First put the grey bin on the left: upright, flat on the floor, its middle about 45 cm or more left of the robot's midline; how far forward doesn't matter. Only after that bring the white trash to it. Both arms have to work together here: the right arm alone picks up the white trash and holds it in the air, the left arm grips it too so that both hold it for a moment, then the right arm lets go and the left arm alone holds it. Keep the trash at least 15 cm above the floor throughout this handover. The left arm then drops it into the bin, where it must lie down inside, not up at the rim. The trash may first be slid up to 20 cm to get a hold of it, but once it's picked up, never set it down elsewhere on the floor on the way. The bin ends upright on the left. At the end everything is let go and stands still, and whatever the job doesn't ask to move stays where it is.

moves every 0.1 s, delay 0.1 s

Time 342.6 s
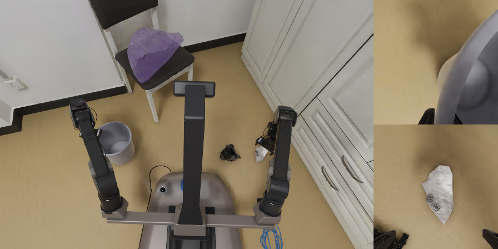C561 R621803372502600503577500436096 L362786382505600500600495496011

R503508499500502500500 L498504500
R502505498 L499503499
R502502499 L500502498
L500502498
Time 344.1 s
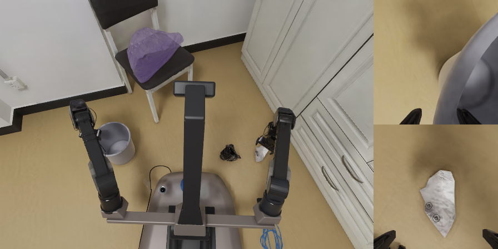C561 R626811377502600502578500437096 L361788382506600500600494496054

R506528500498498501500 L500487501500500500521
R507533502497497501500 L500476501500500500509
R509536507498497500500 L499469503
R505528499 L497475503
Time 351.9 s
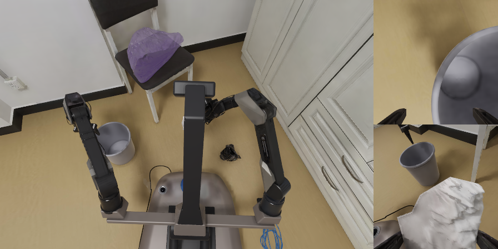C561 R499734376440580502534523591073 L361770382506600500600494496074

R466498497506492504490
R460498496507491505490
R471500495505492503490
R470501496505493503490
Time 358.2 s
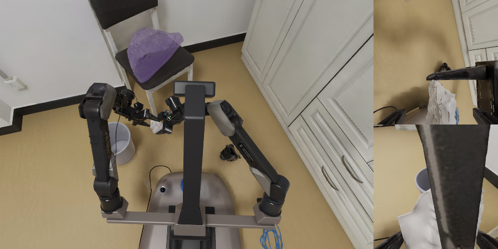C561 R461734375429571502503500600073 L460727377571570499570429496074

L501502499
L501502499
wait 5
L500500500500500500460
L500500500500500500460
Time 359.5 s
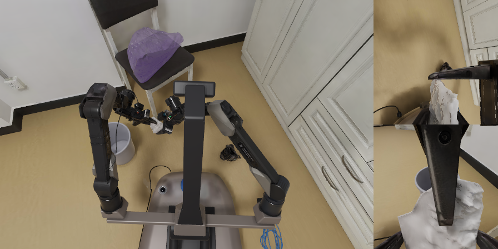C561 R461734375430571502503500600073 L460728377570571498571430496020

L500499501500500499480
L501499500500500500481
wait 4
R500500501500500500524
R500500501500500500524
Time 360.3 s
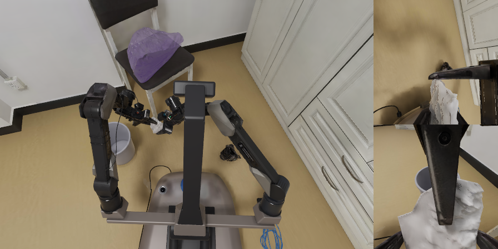C561 R461734375430571502503500600075 L460728377570571498571430497019

R500500500500500500519
hold
hold
hold
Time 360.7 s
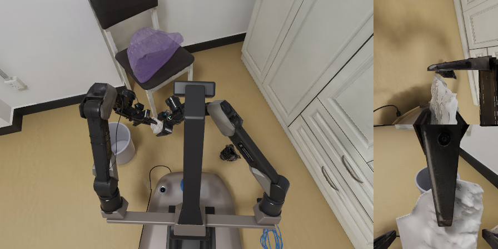C561 R461734375430571502503500600095 L461728377570571498571430497018

hold
R508493500 L484503501500500504490
R516485500 L469506501500500508490
R521477502 L460508503500498510490
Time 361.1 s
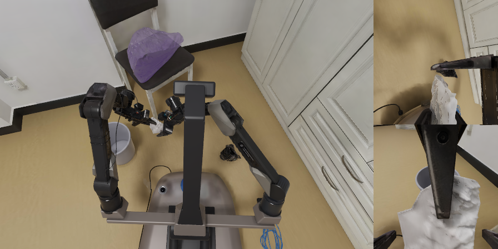C561 R464733374430572501503501600095 L456729376567574497574433495017

R522472505 L460508503500498510490
R523473506 L460508502499498510490
R522474505 L460508502499498510490
R522475504 L460509502499499510490
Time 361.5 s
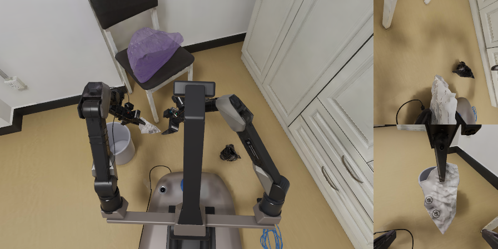C561 R471724374430571502503500600095 L441732378557582499582443496017

R523475503 L460509502499499510490
R523476503 L460509502499498510490
R515484503 L460509501499498510490
R507492503 L460509501500499510490
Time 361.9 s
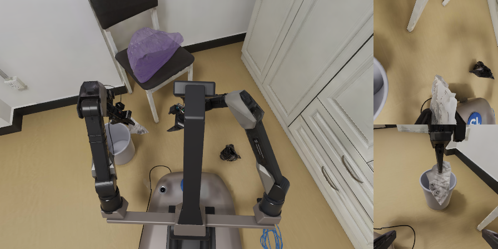C561 R478716375429571503504499600095 L426735379545589499589455496017

R503498502 L461509501500499510490
R502502500 L460509501499499510490
R502502500 L460509500499499510490
R501502500 L460510500499498510490
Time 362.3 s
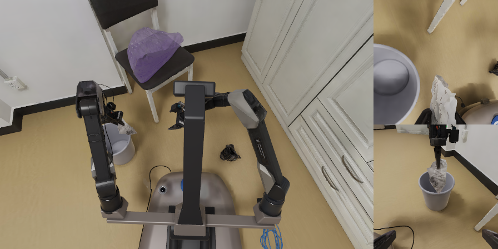C561 R479715375429571503504499600095 L411738380532595500595468495017

L462514500499498510490
L464519500500499510490
L465521500500499509490
L470527499499499508490
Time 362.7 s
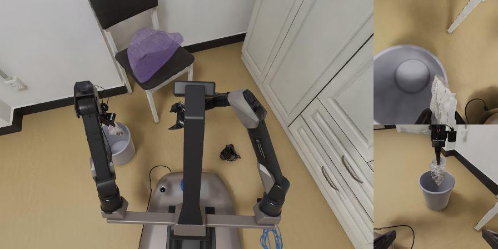C561 R479716375429571503504499600095 L398743381519598501598481496017

L475532498499499507490
L479535498499500506490
L485537496498499505490
L491540495498499505490
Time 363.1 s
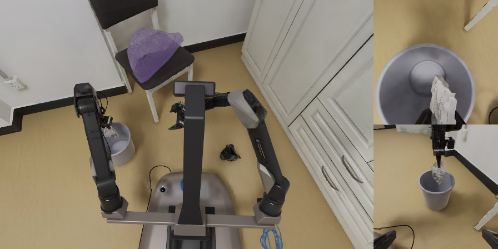C561 R479716375429571503504499600095 L389755383509600502600491496017

L495538495498499504490
L499526495
L500522496498500501490
L500520497499500502490
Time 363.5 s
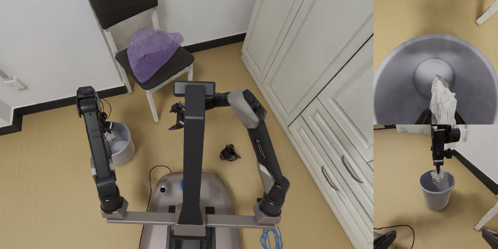C561 R479716375429571503504499600095 L387765382505600501600495497017

L501519499500500502490
L501517496498500502490
L500514497
L500512498
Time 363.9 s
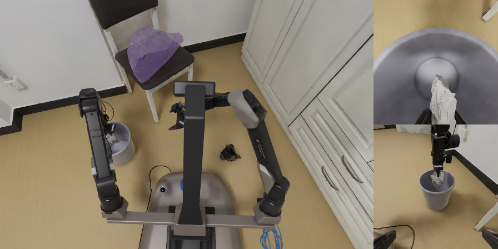C561 R479716375429571503504499600095 L388771381502600500600498496016

L500510498500500501490
L499509499
L500509499500500501490
L500509498
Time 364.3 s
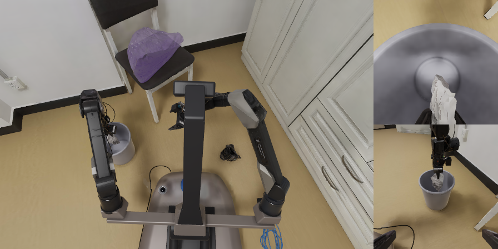C561 R479716375429571503504499600095 L387774382501600502600499496016

L501506498
L500503498
L500502498
hold
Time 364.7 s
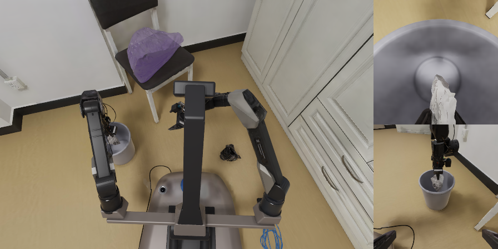C561 R479716375429571503504499600095 L387776381501600501600499496016

hold
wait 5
L500500500500500501540
L500500500500500501540
L500499501500500500540
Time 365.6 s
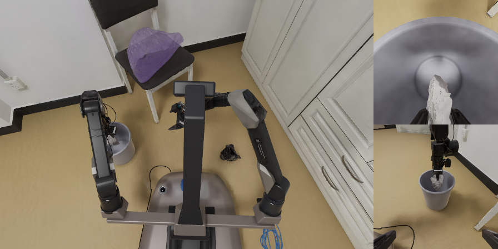C561 R479716375429571503504499600095 L388776381500600501600500496044

L499499501500500500540
L499499501500500500537
L499499500500500500522
L499499501500500500507
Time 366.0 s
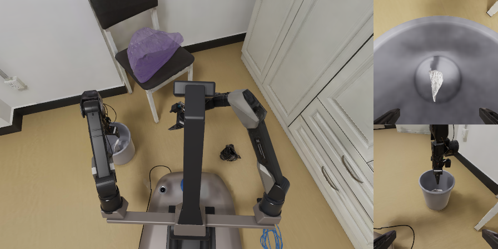C561 R479716375429571503504499600095 L388776381500600501600500496094

L500500501
hold
hold
L500480500
L500460500
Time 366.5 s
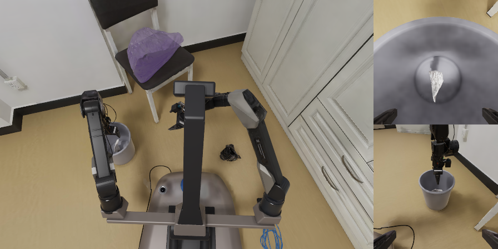C561 R479716375429571503504499600095 L388775380501600499600499497095

L499445504
L498442506
L499443505
L499443505
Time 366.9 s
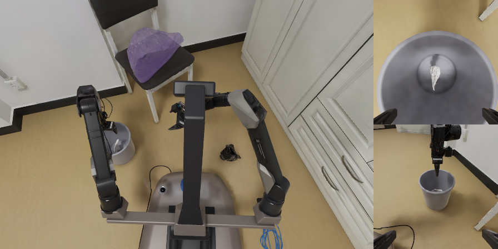C561 R479716375429571503504499600095 L388755380501600498600499497095

L499463505503500501500
L499483505
L500497501
hold
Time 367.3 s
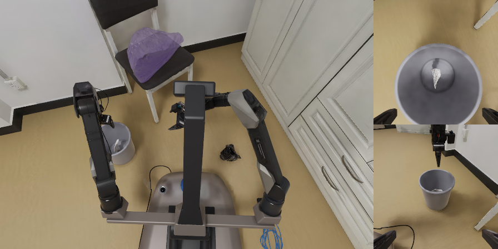C561 R479716375429571503504499600095 L388746382500600501600500497095

hold
hold
hold
hold
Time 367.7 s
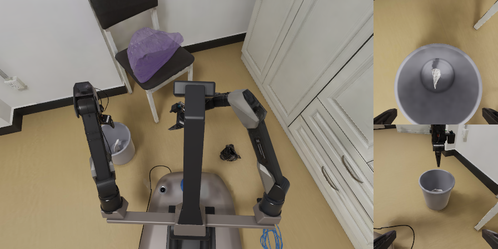C561 R479716375429571503504499600095 L388746382500600501600500497095

hold
hold
hold
hold
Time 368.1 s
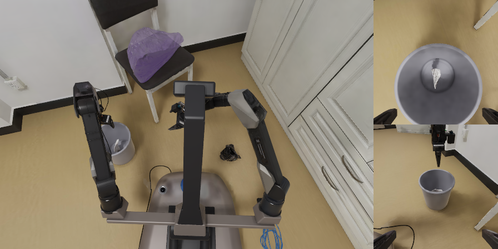C561 R479716375429571503504499600095 L388746382500600501600500497095

hold
hold
hold
hold
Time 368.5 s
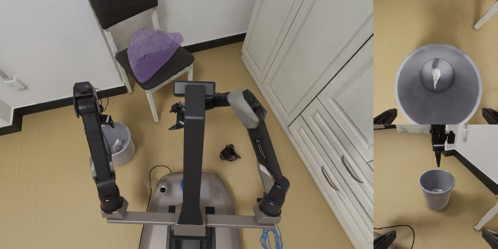C561 R479716375429571503504499600095 L388746382500600501600500497095

done
